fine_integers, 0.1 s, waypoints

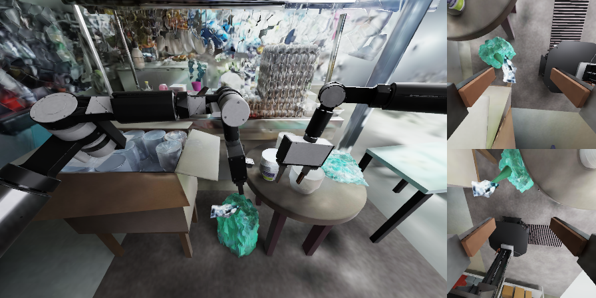R 517 -233 59, -1 15 -99, 7 -99 -15, 74. L 504 -56 59, 1 -16 -99, -100 -8 0, 74. Base. Camera 128 -2 450, 83 0 -55, 0 -100 0
51731,-23298,5860,-29846,-1081,99,7400,50442,-5582,5924,22187,-20566,1744,7400,0,0,0

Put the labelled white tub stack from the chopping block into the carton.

51732,-23355,5882,-29819,-1080,-86,7400,50527,-5509,5947,22217,-20566,1762,7400,861,-507,14
